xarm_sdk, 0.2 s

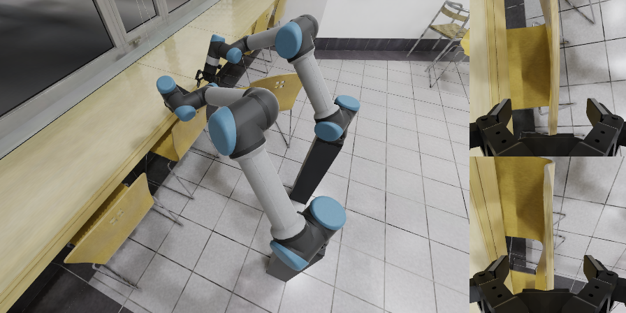R 783 -275 98, 17 41 -90, -97 -9 -22, 85. L 784 -1 113, 19 -34 -92, -97 9 -23, 85. Camera 171 672 887, 24 -55 -80, -92 -40 0
right.set_servo_cartesian([783.0, -275.1, 98.0, -166.1, 22.5, -79.3])
right.set_gripper_position(848)
left.set_servo_cartesian([784.4, -0.7, 112.9, -165.8, -17.9, -99.9])
left.set_gripper_position(848)

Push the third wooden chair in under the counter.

right.set_servo_cartesian([781.0, -282.2, 113.1, -165.9, 22.4, -79.2])
right.set_gripper_position(850)
left.set_servo_cartesian([778.4, 2.6, 131.2, -165.9, -18.0, -100.0])
left.set_gripper_position(847)
